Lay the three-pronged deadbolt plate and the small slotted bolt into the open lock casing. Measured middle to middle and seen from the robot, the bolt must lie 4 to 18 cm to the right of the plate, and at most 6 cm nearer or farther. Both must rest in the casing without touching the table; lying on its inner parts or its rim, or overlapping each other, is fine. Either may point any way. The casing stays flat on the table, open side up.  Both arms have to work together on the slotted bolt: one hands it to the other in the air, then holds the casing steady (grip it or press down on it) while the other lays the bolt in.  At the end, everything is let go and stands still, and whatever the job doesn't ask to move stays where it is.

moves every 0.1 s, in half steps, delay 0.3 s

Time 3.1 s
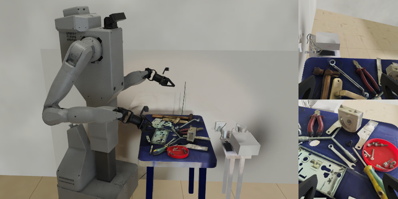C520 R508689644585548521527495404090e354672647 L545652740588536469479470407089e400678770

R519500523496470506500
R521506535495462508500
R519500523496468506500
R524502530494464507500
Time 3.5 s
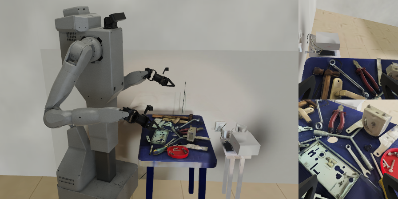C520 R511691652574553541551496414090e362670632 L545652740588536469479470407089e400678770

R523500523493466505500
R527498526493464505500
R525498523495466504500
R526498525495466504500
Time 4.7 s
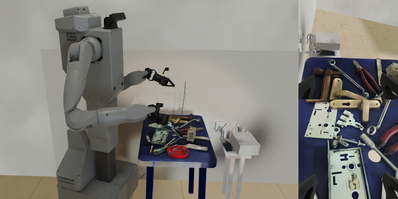C520 R520695673523567571596497472090e402664610 L545652741588536469479470407089e400678770

R526496531490468495500
R535498545485456493500
R537500559482438492500
R545506571478426491500e652466538
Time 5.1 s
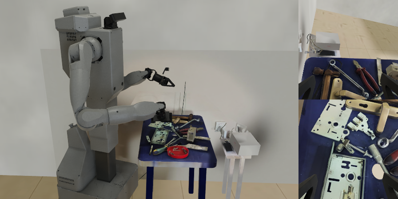C520 R523696680506572569600494497090e417662611 L545652741588536469479470407089e400678770

R556496582478420491500e667454550
R559496581473414491500e674440558
R561502584471408489500e682430574
R560506589470404488500e679422588
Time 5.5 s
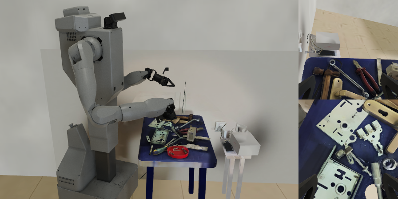C520 R526698690484578560594493534090e435659616 L545652741588536469479470407089e400678770

R563506590468402488500e676416602
R563512585475428490500e646426598
R563520584484452491500e618438589
R547510557492476495500e573458561
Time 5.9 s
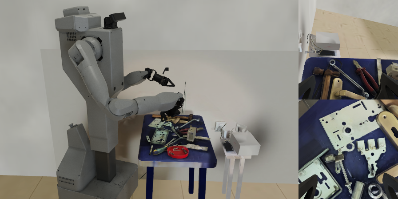C520 R532701701466585540571496570090e457651626 L545652741588536469479470407089e400678770

R526498529497492497500e532480529
R509494501
R502504487
R501504491
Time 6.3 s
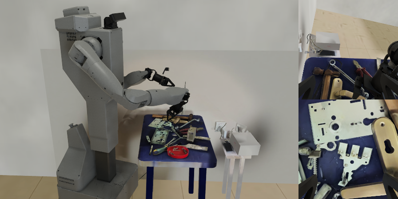C520 R539703714462589525554499584090e472644636 L545652741588536469479470407089e400678770

hold
hold
hold
R495522508495510491500
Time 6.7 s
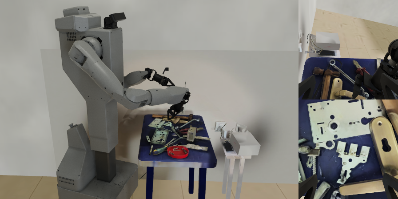C520 R539703712462589525555500583090e472643636 L545652741588536469479470407089e400678770

R488542519487520483500
R478554521491514488500e489506487
R472560517e494504496
R485546506
R501532504
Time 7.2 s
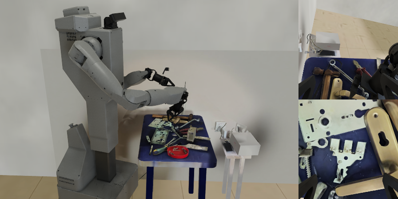C520 R538709715472593523562499578090e470644635 L545652741588536469479470407089e400678770

R500526506499502498493
R498526505499502498493
R488524507498500501486e502498499
R483520506498500501490e503496497
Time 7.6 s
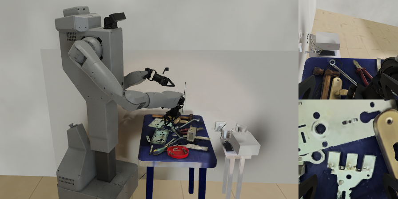C520 R537716716472593524562499578087e469646636 L545652741588536469479470407089e400678770

R492508501498500501460
R498498501500502500460
R499498503500500500460
R501496502500500500460
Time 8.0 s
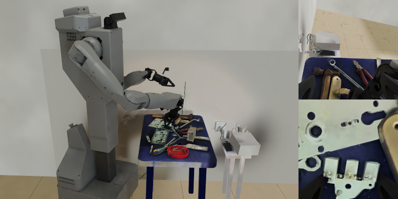C520 R535720717472593523562500579068e470646636 L545652741588536469479470407089e400678770

R501498502500500500460
hold
hold
hold
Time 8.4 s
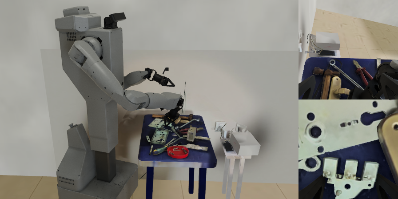C520 R535720717472593523562500579068e470646636 L545652741588536469479470407089e400678770

hold
R498480501
R500462500
R481454494
R472452482
R471450468500512500490
R478452457500524500490e478474429
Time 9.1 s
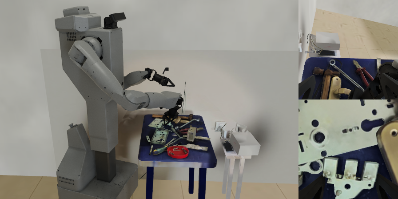C520 R533715718472593522561500579068e469645633 L545652741588536469479470407089e400678770

R485468442500542500490e462480420
R492482426499554498490
R489498417500558500490
R476508417501558502490
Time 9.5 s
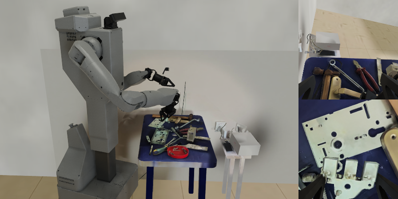C520 R527706712475593527573500568068e463643622 L545652741588536469479470407089e400678770

R470508424501558502490
R473506427501558502490
R480502428501558502490
R479502431501558502490
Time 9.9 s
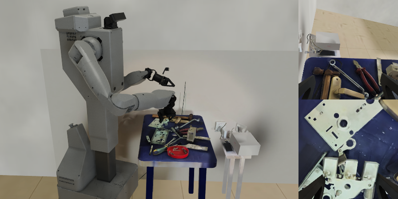C520 R526706696489594534595499532068e450643608 L545652741588536469479470407089e400678770

R480514446501544502490
R479526459501530502490
R487518481501514502490
R492506496
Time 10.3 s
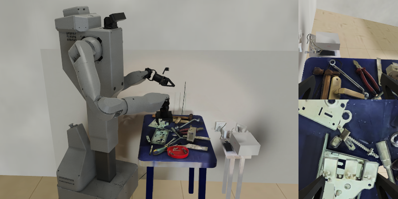C520 R524706682503593535600499494068e437645600 L545652741588536469479470407089e400678770

R499496504e495508504
R503492503e498506505
R503494503
R498498505
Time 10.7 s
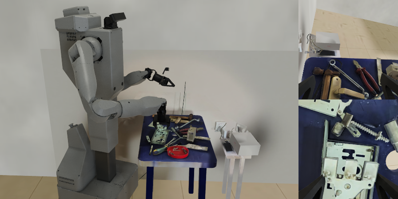C520 R521710680504594535599500488068e431647599 L545652741588536469479470407089e400678770

R498500505
R498498505
R499498504
R499498504
R499498504
R499498504
R499498504
R499500503
R498500501
hold
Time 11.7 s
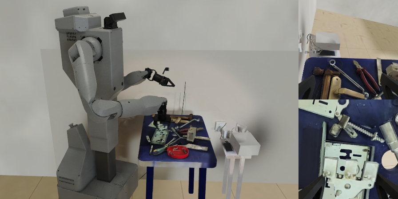C520 R522708680505593535599500487068e431647599 L545652741588536469479470407089e400678770

hold
R497514510
R495530517
R497534514
R498532507
R500526500
R505524496
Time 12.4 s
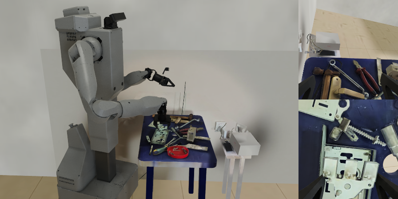C520 R522712682505593536599500488068e431649601 L545652741588536469479470407089e400678770

R504514499500498500514
R502504499500498500509
R502500499499500498508
hold
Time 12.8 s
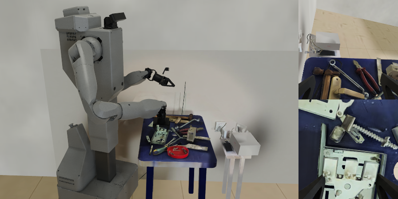C520 R521716682504593536599501488068e431650602 L545652741588536469479470407089e400678770

hold
R503500497
R503500497
hold
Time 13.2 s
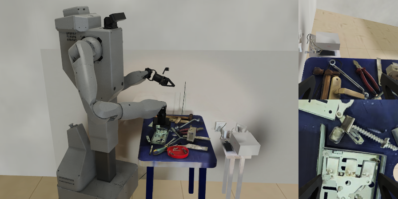C520 R522716683504593536599500488076e431650602 L545652741588536469479470407089e400678770

R501478497
R499456496
R475444473503496501500
R460442444504494501500
R436472413510482503481
R421498401513470506481
R418512398514466510475
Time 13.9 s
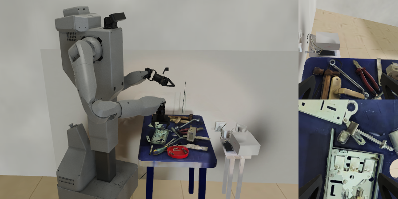C520 R517707680504592538600500492076e427646597 L545652741588536469479470407089e400678770

R419514406516466509487
R446524435511480507491e450486480
R466534459504494505500e466502495
R482526492
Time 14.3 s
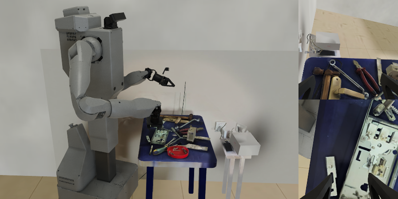C520 R503706662490588547599502516041e416639587 L545652741588536469479470407089e400678770

R488512502
R496502501
R499502498
R500500500
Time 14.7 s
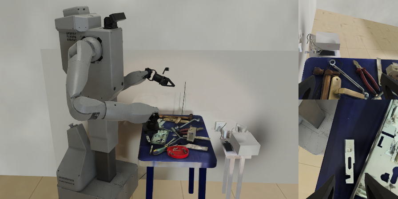C520 R499710657487587548598505519041e411638585 L545652741588536469479470407089e400678770

R494506530502498499500
R488512560
R486522571504498501494
R482532568505496502494
R488534536
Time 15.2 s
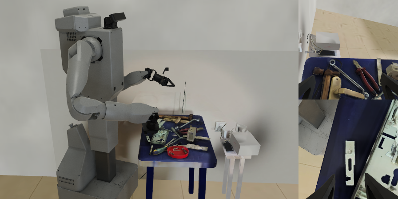C520 R499711661488587548598503519041e411640587 L545652741588536469479470407089e400678770

R496532512
R499530498
R499528496
R500516494501506502491
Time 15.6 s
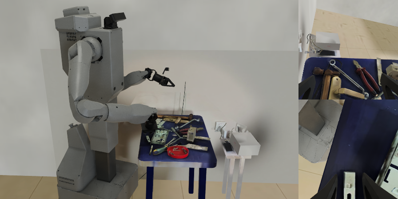C520 R496716671486585550598504521034e413644590 L545652741588536469479470407089e400678770

R499508492501510502491
R498504482501522502493
R497502474500530500500
R489504464499534503500
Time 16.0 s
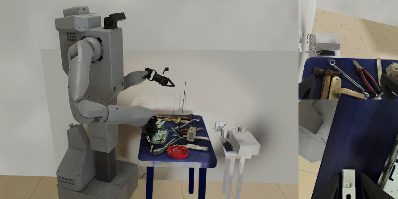C520 R497720669487586550598504519025e411644590 L545652741588536469479470407089e400678770

R482506464501536504500
R481504466501530502500e446496492
R479506465501524502500
R476506470501522504500
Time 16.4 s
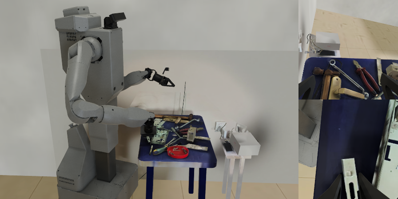C520 R498719664500585552600503495024e405643588 L545652741588536469479470407089e400678770

R478506470501520504500
R484504480499512503477
R490504489499504503477
R497502497498500501484
